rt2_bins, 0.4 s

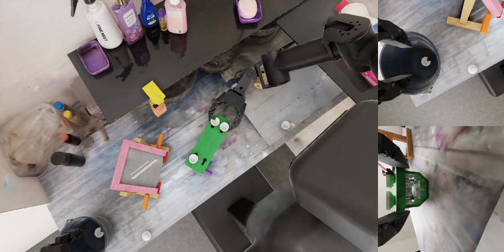R 284 -62 54, -34 74 -57, -91 -42 0, 84. L 205 571 179, 0 0 -100, -87 50 0, 59. Camera 188 155 950, 18 -12 -98, -56 -83 0

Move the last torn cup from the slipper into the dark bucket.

0 128 128 128 128 128 128 147 148 80 169 159 135 90 107
